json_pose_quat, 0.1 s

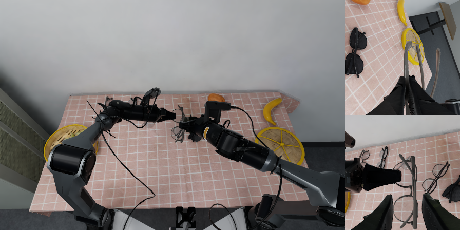R 268 -45 312, 71 35 -61, 14 -92 -37, 31. L 340 20 231, 16 -90 -42, -41 -44 80, 3. Camera -121 19 923, 56 0 -83, -1 -100 -1
{"right": {"position": [0.268, -0.045, 0.312], "rotation": [0.200, -0.898, 0.011, -0.392], "gripper": 0.031}, "left": {"position": [0.340, 0.020, 0.231], "rotation": [0.510, 0.830, -0.138, 0.178], "gripper": 0.003}}

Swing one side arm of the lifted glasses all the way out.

{"right": {"position": [0.275, -0.034, 0.291], "rotation": [0.163, -0.899, 0.017, -0.405], "gripper": 0.032}, "left": {"position": [0.346, 0.023, 0.247], "rotation": [0.530, 0.827, -0.088, 0.167], "gripper": 0.000}}
